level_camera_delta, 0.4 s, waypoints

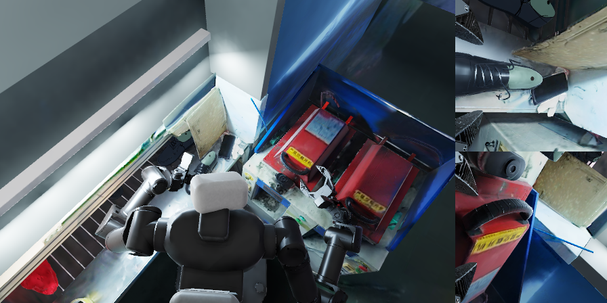R 374 1122 479, -37 24 90, 60 -67 43, 92. L -164 1273 554, 31 76 57, 88 0 -48, 92. Camera 1351, 0 89 46, 100 0 0

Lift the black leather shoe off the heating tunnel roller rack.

R494504517 L506539511500500500500
